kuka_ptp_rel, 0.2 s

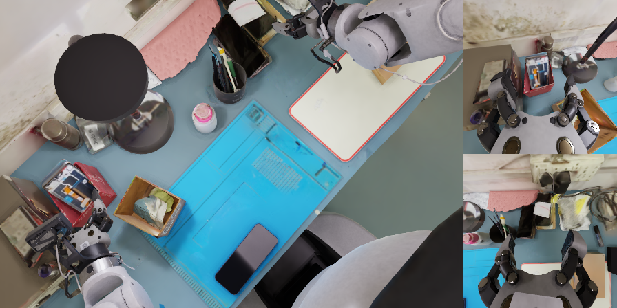R joints 56 -47 -89 -113 50 17 -20, 507 -359 222, 77 -1 -64, -1 -100 0, 98. L joints 62 -30 -40 -111 27 34 -6, 514 258 200, 91 -13 -39, -14 -99 1, 96. Camera 271 45 998, 12 -12 -99, -69 -72 0

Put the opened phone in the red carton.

R: GRIP(99.3)
L: PTP_REL {A1 -4.07, A2 8.65, A3 -2.68, A4 -5.10, A5 -6.69, A6 -4.61, A7 -15.25}
L: GRIP(97.2)
